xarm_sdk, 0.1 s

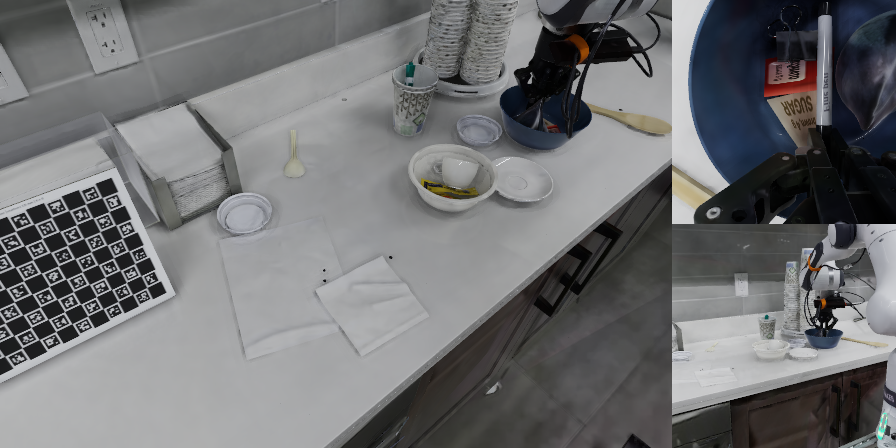R 648 -249 41, 0 0 -100, 49 87 0, 10. Camera 268 605 579, 52 -43 -74, -63 -78 1
arm.set_servo_cartesian([648.1, -249.3, 41.2, 179.9, 0.0, 150.3])
arm.set_gripper_position(101)

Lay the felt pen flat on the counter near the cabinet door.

arm.set_servo_cartesian([647.1, -248.7, 52.3, 180.0, -0.1, 150.4])
arm.set_gripper_position(0)
